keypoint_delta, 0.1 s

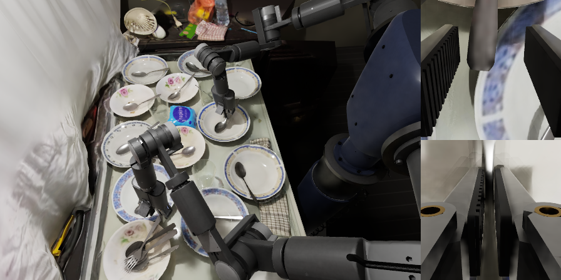R 72 815 702, 15 96 23, -84 0 55, 6. L -169 766 247, -4 100 -8, -90 0 44, 36. Camera 850, 0 82 57, 100 0 0

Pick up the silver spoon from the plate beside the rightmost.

R500496500495500503505500497 L500496500495500503503500499
